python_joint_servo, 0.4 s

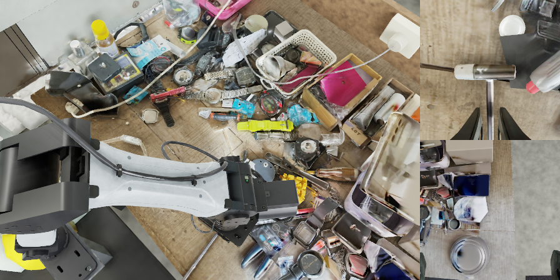R joints -12 77 97 -84 -6 -10, 271 -316 313, 46 1 -89, -1 -100 -2, 98. L joints -39 111 71 -52 0 -48, 257 62 23, -2 1 -100, 14 -99 -2, 15. Camera 151 -11 759, 27 27 -92, 70 -71 0
right.servo_j([-0.217, 1.336, 1.700, -1.473, -0.109, -0.179])
right.gripper.move(0.098)
left.servo_j([-0.689, 1.930, 1.238, -0.902, 0.002, -0.834])
left.gripper.move(0.015)

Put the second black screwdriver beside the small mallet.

left.servo_j([-0.605, 1.877, 1.321, -1.021, -0.001, -1.058])
